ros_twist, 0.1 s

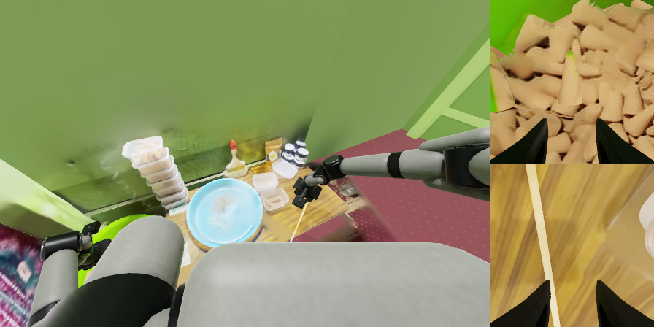R 448 -195 384, -1 1 -100, 60 80 0, 32. L 235 587 343, 24 11 -97, 44 -90 0, 34. Base. Camera 64 59 1004, 71 1 -71, 0 -100 -1

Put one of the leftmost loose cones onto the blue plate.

right_twist: {linear: {x: -0.008, y: -0.024, z: -0.009}, angular: {x: -0.01, y: -0.01, z: 0.16}}
right_gripper: {position: 0.033}
left_twist: {linear: {x: 0.011, y: 0.005, z: -0.021}, angular: {x: 0.00, y: 0.00, z: 0.00}}
left_gripper: {position: 0.034}
cmd_vel: {linear: {x: 0.000, y: 0.000}, angular: {z: 0.00}}
